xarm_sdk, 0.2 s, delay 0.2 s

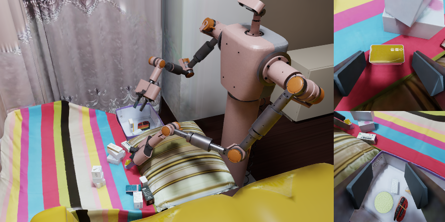R 524 -267 135, 62 36 -70, 50 -86 0, 42. L 655 47 27, 57 -30 -77, -47 -88 0, 63. Camera 863 1184 1122, -28 -78 -56, -94 33 0
right.set_servo_cartesian([523.7, -266.8, 134.6, 179.6, -45.6, 30.6])
right.set_gripper_position(459)
left.set_servo_cartesian([655.1, 47.0, 27.5, 179.9, -40.0, -27.9])
left.set_gripper_position(684)

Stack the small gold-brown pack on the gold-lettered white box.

right.set_servo_cartesian([522.4, -263.8, 133.6, 180.3, -45.4, 30.2])
right.set_gripper_position(450)
left.set_servo_cartesian([661.9, 42.7, 18.9, 180.3, -40.4, -28.2])
left.set_gripper_position(697)
